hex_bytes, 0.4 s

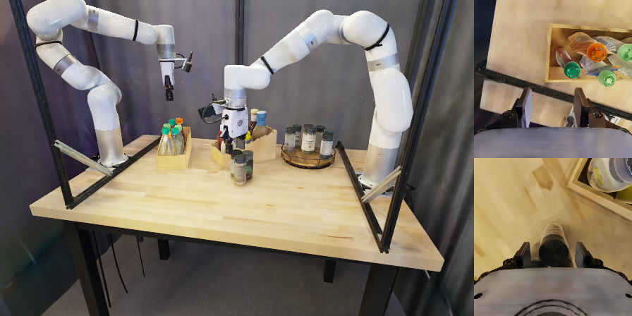R -5 380 984, 0 100 0, 64 0 77, 63. L -309 245 1298, 0 100 0, 14 0 -99, 49. Camera 502, 0 39 92, 100 0 0

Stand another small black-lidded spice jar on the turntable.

8057FC8857FF7ED7F7BC0800800800800800800721
